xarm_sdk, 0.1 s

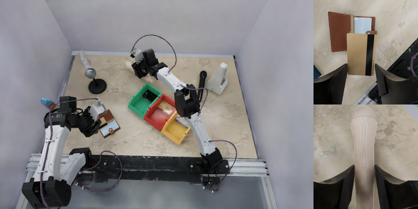R 549 88 71, 49 66 -57, 80 -60 0, 41. L 158 274 120, 36 -40 -85, -78 -63 -3, 54. Camera -164 -41 950, 48 1 -88, 2 -100 1
right.set_servo_cartesian([548.6, 87.6, 70.7, 179.8, -55.0, 53.6])
right.set_gripper_position(402)
left.set_servo_cartesian([157.7, 273.9, 119.8, -177.9, -32.2, -52.1])
left.set_gripper_position(530)

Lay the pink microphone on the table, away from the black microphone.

right.set_servo_cartesian([551.4, 87.9, 19.8, 180.7, -53.9, 50.9])
right.set_gripper_position(197)
left.set_servo_cartesian([164.9, 254.0, 142.5, -179.3, -31.9, -47.4])
left.set_gripper_position(347)
